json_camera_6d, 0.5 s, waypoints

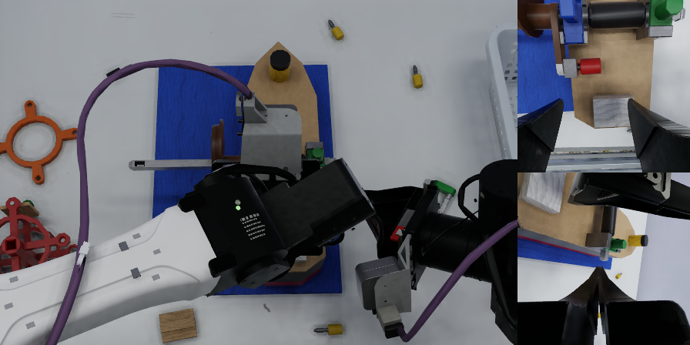R 116 32 754, -85 -18 50, -16 -81 -57, 0. L 10 55 763, 3 -24 97, 100 0 -3, 65. Camera 860, 1 -37 -93
{"right": {"position": [0.116, 0.032, 0.754], "rotation": [-0.504, 0.561, -0.657, -0.161, -0.808, -0.566], "gripper": 0.000}, "left": {"position": [0.010, 0.055, 0.763], "rotation": [-0.009, -0.970, -0.241, 0.999, -0.001, -0.032], "gripper": 0.065}}

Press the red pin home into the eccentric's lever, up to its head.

{"right": {"position": [0.116, 0.032, 0.753], "rotation": [-0.504, 0.561, -0.656, -0.161, -0.808, -0.567], "gripper": 0.000}, "left": {"position": [0.000, 0.040, 0.764], "rotation": [-0.005, -0.949, -0.316, 1.000, -0.011, 0.019], "gripper": 0.066}}
